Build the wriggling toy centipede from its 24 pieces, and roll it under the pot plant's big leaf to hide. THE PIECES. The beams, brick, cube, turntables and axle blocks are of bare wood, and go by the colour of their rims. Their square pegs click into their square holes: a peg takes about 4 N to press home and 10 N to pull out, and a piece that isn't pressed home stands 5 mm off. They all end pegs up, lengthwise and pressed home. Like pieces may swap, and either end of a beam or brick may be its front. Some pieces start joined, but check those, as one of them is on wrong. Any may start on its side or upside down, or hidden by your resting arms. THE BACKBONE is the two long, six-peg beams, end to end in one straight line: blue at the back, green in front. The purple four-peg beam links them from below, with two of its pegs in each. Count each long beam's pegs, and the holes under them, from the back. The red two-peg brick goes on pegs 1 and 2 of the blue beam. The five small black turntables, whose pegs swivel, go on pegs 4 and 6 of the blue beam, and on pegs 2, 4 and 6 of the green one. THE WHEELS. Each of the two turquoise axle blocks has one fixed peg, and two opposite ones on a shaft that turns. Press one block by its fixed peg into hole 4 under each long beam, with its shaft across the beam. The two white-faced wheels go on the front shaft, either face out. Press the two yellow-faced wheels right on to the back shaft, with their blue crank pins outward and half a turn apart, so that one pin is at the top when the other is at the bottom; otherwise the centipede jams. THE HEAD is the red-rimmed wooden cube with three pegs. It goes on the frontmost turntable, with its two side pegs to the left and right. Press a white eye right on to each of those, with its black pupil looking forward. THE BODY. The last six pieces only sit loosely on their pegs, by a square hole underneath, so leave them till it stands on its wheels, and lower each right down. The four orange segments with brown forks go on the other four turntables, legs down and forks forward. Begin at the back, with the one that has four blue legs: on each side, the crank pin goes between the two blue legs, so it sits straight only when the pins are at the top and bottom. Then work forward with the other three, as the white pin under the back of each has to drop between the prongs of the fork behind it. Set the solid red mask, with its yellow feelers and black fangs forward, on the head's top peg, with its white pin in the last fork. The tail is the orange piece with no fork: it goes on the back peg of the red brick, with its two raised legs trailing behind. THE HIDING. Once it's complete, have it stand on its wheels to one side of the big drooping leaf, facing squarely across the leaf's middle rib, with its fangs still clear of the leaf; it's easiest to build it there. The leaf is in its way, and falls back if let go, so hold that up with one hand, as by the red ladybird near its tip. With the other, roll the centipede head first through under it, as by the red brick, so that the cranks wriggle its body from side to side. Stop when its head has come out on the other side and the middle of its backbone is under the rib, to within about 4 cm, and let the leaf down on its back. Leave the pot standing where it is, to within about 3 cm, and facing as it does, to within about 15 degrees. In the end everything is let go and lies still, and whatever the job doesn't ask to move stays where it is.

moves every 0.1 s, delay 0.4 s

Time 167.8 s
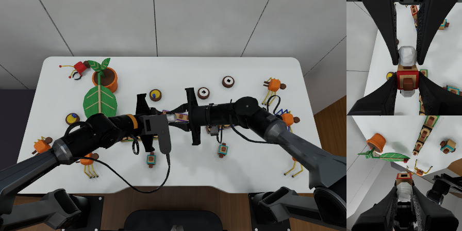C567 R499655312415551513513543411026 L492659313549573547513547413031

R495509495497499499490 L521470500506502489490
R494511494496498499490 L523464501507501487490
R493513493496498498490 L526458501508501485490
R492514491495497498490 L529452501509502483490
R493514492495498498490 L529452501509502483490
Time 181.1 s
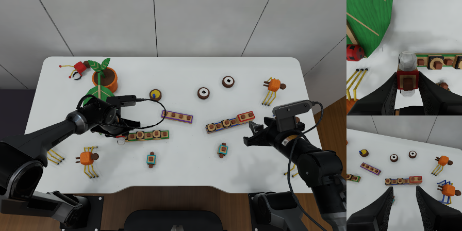C567 R564651308482572567597502524040 L453694309498600498600502507031

R500497502 L502499503
R500497502 L502499503
R500497502 L501500502
R500497502 L501500502
R501497502 L501499502
R501497502
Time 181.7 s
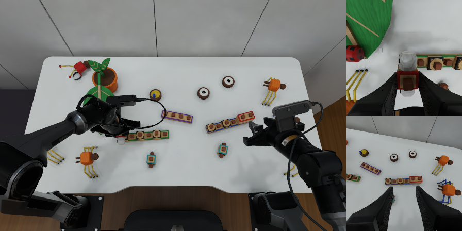C567 R564651308482572567597502524040 L453694309498600499600502507031

R500497501
R500497501
R500497501
R501497502
R500497502
R500497501
R500497501
R501497502
R500497502
R500497501
R500497501
R500497502
R500497501
R500497501
R501497502
R501497502
R500496501 L500502500500499500490
R499496500500500500500 L500504501
R500496500 L500504501
R500496501 L499503499
R500496502 L499501499
R500496502
R500496502 L499501498
R500496502 L499501498
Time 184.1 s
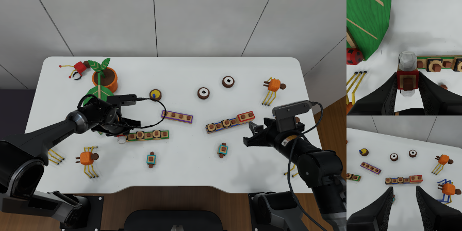C567 R564651307482573566597502524040 L453695310499600500600501507031

R500496502
R500496502
R500496502 L499501498
R500497502
R500498501
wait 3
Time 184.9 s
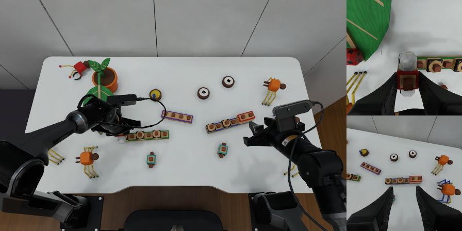C567 R564651308482573566597502524040 L453695310499600500600501507031

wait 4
L500500500501499500490
L500501499
L500502500
hold
L502501501
L502501501
